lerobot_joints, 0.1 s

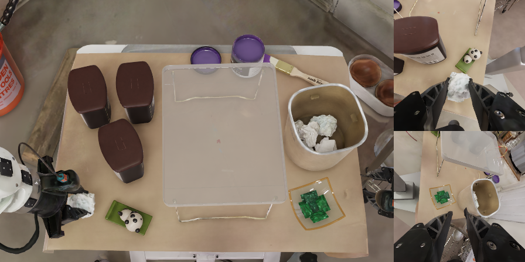R joints 87 -41 -122 -128 43 -9 12, 344 -289 169, 44 36 -83, 90 -9 44, 23. L joints 67 -19 -54 -107 -15 32 -64, 350 233 77, 8 -43 -90, -98 -21 1, 38. Camera 84 19 1054, 39 -1 -92, -3 -100 0
{"right_j1.pos": 86.5, "right_j2.pos": -40.6, "right_j3.pos": -122.1, "right_j4.pos": -127.7, "right_j5.pos": 42.7, "right_j6.pos": -8.9, "right_j7.pos": 11.7, "right_grip.pos": 27, "left_j1.pos": 67.4, "left_j2.pos": -18.6, "left_j3.pos": -53.9, "left_j4.pos": -107.5, "left_j5.pos": -15.2, "left_j6.pos": 31.8, "left_j7.pos": -64.3, "left_grip.pos": 45}

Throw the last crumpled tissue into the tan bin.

{"right_j1.pos": 86.8, "right_j2.pos": -40.7, "right_j3.pos": -124.5, "right_j4.pos": -127.1, "right_j5.pos": 38.2, "right_j6.pos": -12.2, "right_j7.pos": 10.5, "right_grip.pos": 26, "left_j1.pos": 66.4, "left_j2.pos": -17.0, "left_j3.pos": -56.1, "left_j4.pos": -109.7, "left_j5.pos": -17.5, "left_j6.pos": 33.3, "left_j7.pos": -65.0, "left_grip.pos": 31}
